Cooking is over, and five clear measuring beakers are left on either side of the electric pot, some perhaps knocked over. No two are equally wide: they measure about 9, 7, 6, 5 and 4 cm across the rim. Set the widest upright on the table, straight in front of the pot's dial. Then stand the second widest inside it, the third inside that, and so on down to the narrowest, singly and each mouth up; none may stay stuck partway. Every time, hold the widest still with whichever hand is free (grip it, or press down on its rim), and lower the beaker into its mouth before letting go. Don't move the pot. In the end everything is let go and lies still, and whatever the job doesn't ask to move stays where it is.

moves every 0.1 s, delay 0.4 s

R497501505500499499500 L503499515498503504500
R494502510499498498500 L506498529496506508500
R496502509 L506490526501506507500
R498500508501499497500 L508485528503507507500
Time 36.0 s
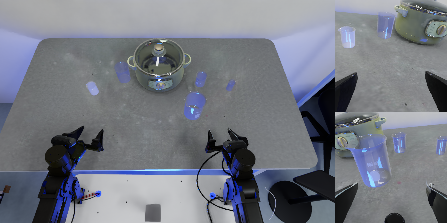C561 R556690337480523595597519516088 L429691336529527592595481475089

R497501509500499497500 L509491532499508509500
R496502510499498497500 L510492538498509510500
R495502511500499497500 L511492539498510509500
R494502512501498497500 L511495538497510508500
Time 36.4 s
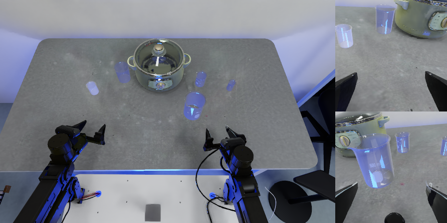C561 R554691340477524595597517519088 L430692345531536588595486472089

R494501513502499497500 L511497536496510508500
R494502513502499497500 L511499535495510508500
R494503513502499497500 L511500535495510508500
R494504513502498497500 L511501535494510507500
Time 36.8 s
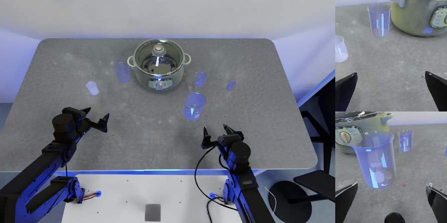C561 R552692343475526593597515522088 L432690360535545582593495463089

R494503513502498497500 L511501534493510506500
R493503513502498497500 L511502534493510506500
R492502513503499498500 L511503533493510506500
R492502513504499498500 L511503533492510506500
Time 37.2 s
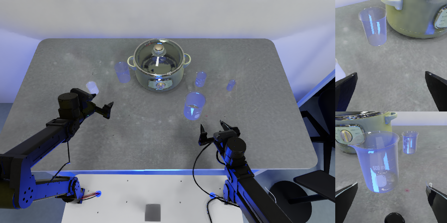C561 R549694348473526593596511525088 L436688377540554574588501452089

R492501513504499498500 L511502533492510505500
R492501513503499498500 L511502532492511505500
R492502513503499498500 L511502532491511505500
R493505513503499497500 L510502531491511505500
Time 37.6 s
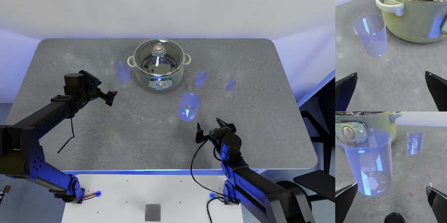C561 R545696352471525593596508528088 L439687392543562566582504443089

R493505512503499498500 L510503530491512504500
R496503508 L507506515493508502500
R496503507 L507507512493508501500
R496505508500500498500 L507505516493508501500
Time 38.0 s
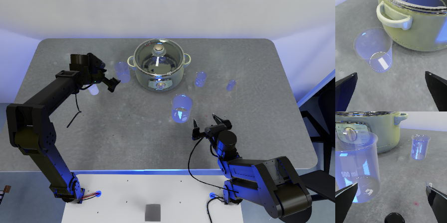C561 R542697356470523593595505530088 L441685405545569557576504435089

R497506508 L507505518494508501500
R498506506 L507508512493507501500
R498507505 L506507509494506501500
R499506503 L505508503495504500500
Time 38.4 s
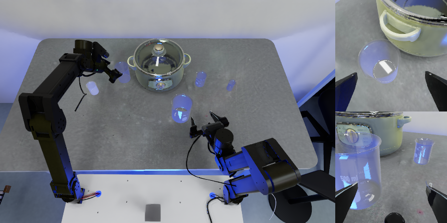C561 R540697359469520593595503531088 L443684415547574548569502427089

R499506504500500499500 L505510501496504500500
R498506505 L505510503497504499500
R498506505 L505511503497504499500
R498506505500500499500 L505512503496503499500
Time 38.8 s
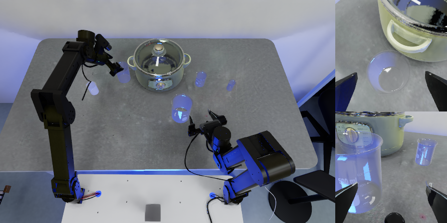C561 R539698361469520593595502531088 L444684419548577543566501425089

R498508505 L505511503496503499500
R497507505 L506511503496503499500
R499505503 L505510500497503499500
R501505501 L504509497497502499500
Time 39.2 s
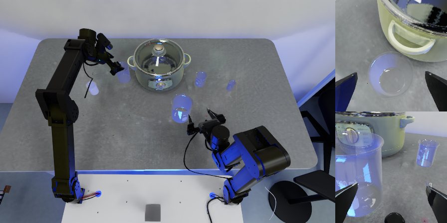C561 R538699363468520593595502532088 L444685422548577541564501423089

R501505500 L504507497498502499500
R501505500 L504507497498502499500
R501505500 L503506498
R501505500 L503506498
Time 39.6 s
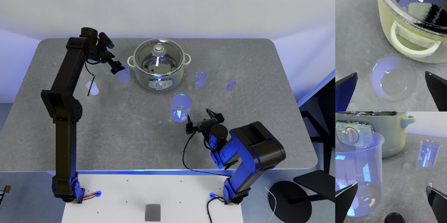C561 R537699364468519593595501532088 L445686423548578539563500422089

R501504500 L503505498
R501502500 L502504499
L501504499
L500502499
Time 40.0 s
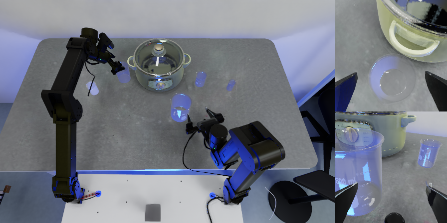C561 R537700364468520593595501532088 L445687423549578538562499422089

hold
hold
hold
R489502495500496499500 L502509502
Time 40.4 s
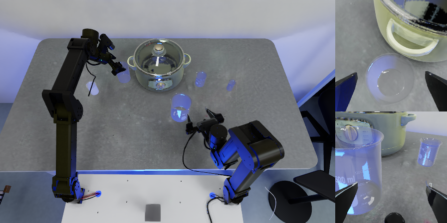C561 R537700364469520593595501532088 L446688422550579537562498421089

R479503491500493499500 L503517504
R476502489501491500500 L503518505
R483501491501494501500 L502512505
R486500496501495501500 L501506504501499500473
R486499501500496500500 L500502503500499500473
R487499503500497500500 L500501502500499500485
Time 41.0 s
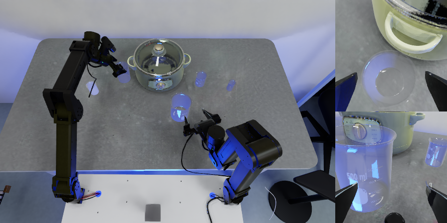C561 R531702361462520590592500539088 L447694423550579536561498421089

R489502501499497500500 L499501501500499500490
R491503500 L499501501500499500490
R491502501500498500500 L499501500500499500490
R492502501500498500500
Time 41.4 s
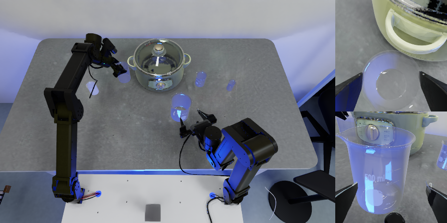C561 R527701361458519589591500542088 L447695423550578537561498421072

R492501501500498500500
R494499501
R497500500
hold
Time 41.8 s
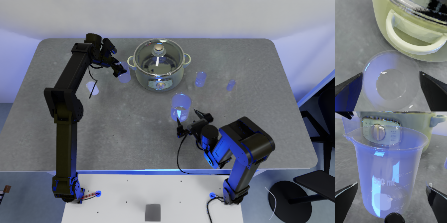C561 R524702362457520588590500544088 L447695424550578537561498421072

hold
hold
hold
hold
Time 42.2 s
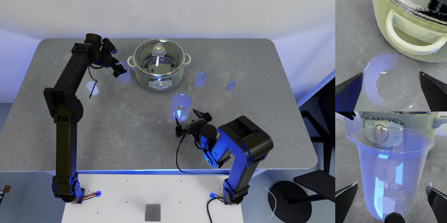C561 R523702362456519588589500545088 L447695424550578537561498421072

R495505506
R493508512
R494506511
R495503509
R496502508
R496502508
R497502507
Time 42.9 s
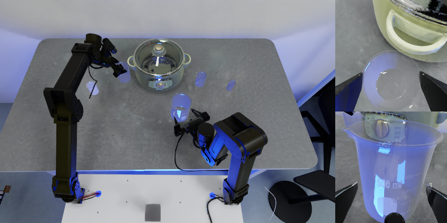C561 R521705365456521587589500545088 L447695424550578537562498421072

R497502506
R497503506
R497502507
R498501505
